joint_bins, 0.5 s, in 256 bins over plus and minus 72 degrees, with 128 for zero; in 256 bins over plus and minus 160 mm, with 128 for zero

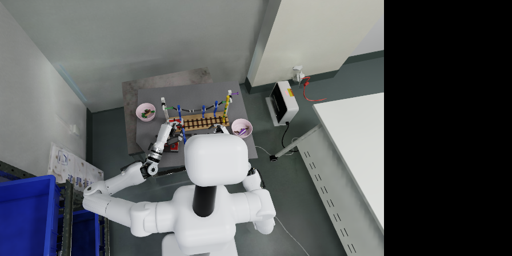R joints 2 -12 3 -119 -3 0 14, 406 -89 150, 19 91 38, 94 -28 20, 23, tips -39 128 189, -45 169 207, -50 121 152, -70 125 143, -91 131 136. L joints -45 51 -67 -125 7 14 43, 414 42 189, 26 -96 -10, 78 15 61, 4, tips 22 108 200, 22 149 210, 33 118 159, 55 122 155, 77 127 151. Camera -101 28 1124, 48 -3 -88, -11 -99 -2

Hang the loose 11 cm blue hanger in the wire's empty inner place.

130 144 144 126 126 130 105 77 128 128 128 128 128 128 128 128 128 128 128 128 128 128 128 141 91 144 139 140 123 154 0 128 128 128 128 128 128 128 128 128 128 128 128 128 128 128
